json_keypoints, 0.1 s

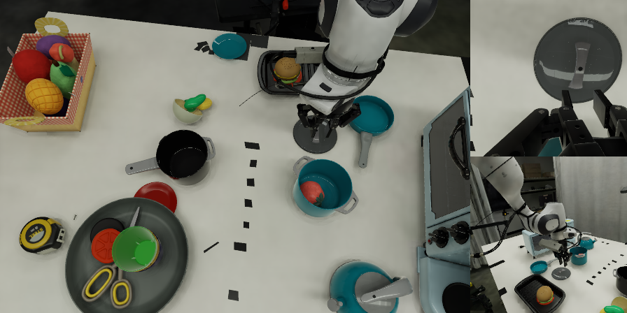R 609 -36 59, 5 3 -100, 0 100 3, 30. Camera 969 -234 676, -43 0 -90, -1 100 0
{"arm": {"points": [602.6, -39.0, 179.0, 608.9, -60.6, 58.5, 608.8, -10.7, 59.9]}}

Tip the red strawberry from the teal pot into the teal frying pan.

{"arm": {"points": [611.5, -54.8, 232.4, 633.6, -62.0, 112.0, 623.3, -13.4, 117.6]}}
